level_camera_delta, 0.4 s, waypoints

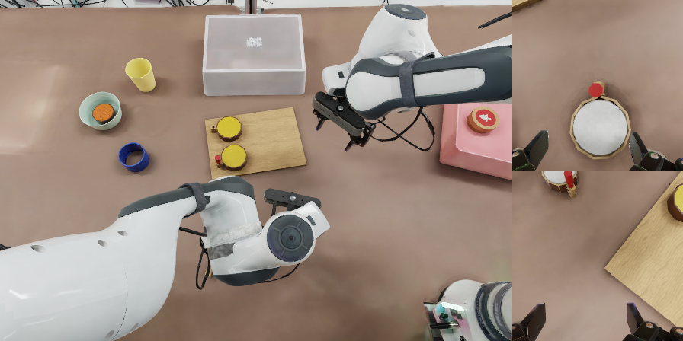R 193 744 389, -16 97 -20, -77 0 64, 84. L 62 821 148, 3 98 20, 97 2 -23, 84. Camera 867, 0 93 37, 100 0 0

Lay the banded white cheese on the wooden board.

R504499505505499497501 L507496497500503498500
